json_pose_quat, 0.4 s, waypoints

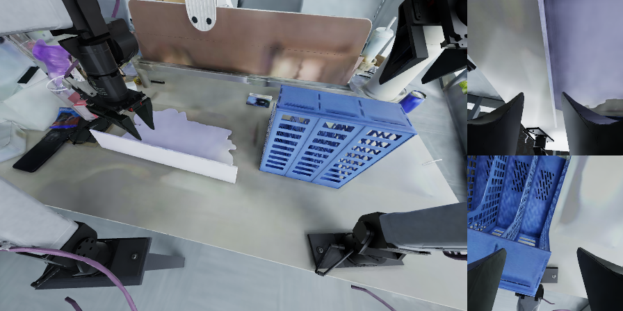R 272 -352 300, 47 1 -88, 3 -100 0, 87. L 281 226 145, -10 6 -99, 91 -41 -12, 45. Camera -21 -3 459, 56 -3 -82, -3 -100 2
{"right": {"position": [0.272, -0.352, 0.300], "rotation": [0.003, -0.971, -0.013, -0.240], "gripper": 0.087}, "left": {"position": [0.281, 0.226, 0.145], "rotation": [0.054, -0.838, -0.542, 0.027], "gripper": 0.045}}

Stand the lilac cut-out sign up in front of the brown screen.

{"left": {"position": [0.282, 0.213, 0.125], "rotation": [0.056, -0.807, -0.586, 0.046]}}
